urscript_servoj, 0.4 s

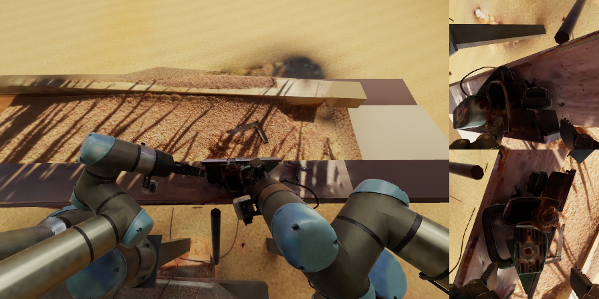R joints 134 -117 139 -135 -110 111, 232 -70 304, 51 2 -86, 81 33 49, 87. L joints 51 -107 153 -168 -118 -29, 279 131 238, 6 -65 -75, 33 73 -60, 72. Camera 87 37 834, 42 -1 -91, -1 -100 1
servoj([2.3315, -2.0482, 2.4208, -2.3598, -1.9189, 1.9361]) # right
rq_move(2) # right
servoj([0.8890, -1.8681, 2.6747, -2.9406, -2.0667, -0.4985]) # left
rq_move(45) # left

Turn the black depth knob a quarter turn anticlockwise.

halt
